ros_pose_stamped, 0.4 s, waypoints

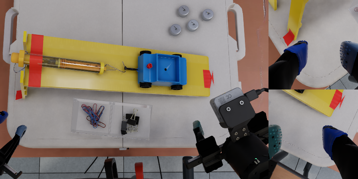R 231 -161 126, 51 26 -82, 44 -90 -1, 45. L 222 214 93, 61 -41 -68, -56 -83 0, 39. Camera 204 -35 638, 16 3 -99, 1 -100 -2
right_pose: {position: {x: 0.2306, y: -0.1606, z: 0.1261}, orientation: {x: -0.930, y: -0.212, z: -0.293, w: 0.071}}
right_gripper: {position: 0.0445}
left_pose: {position: {x: 0.2219, y: 0.2139, z: 0.0929}, orientation: {x: 0.876, y: -0.269, z: 0.383, w: 0.117}}
left_gripper: {position: 0.0394}

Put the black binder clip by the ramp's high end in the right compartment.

finished: true
